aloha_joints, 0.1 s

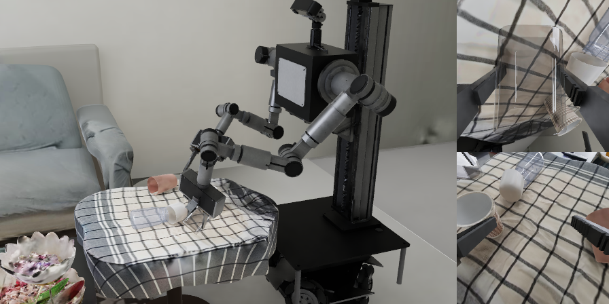R joints 102 -95 -98 -106 15 73 -23, 429 -114 118, 65 39 -65, 53 -85 2, 92. L joints -126 -106 97 -70 -15 100 -48, 510 169 67, 2 -42 -91, 50 -78 37, 60. Camera 943 1677 880, -32 -88 -34, -94 34 0
[-2.195, -1.856, 1.691, -1.218, -0.257, 1.742, -0.840, 0.65, 1.772, -1.665, -1.717, -1.856, 0.257, 1.270, -0.407, 1.00]

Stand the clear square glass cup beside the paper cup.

[-2.194, -1.860, 1.628, -1.208, -0.289, 1.764, -0.898, 0.21, 1.865, -1.697, -1.697, -1.831, 0.190, 1.417, -0.389, 1.00]
